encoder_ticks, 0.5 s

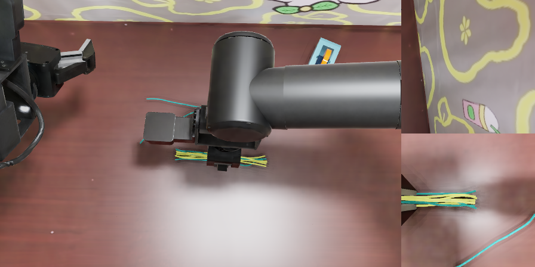R joints -75 -19 103 -100 -68 74 -1, 327 -39 24, 0 0 -100, 100 -6 0, 11. L joints -1 13 5 -142 26 83 8, 462 223 218, 81 -12 -58, -15 -99 0, 107. Camera 135 3 842, 27 0 -96, 2 -100 1
1200,1835,3224,913,1274,2890,2037,11,2033,2197,2104,432,2344,2996,2144,107

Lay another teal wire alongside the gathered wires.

1056,1911,3332,915,1388,2793,2253,18,2033,2197,2104,432,2344,2996,2144,107
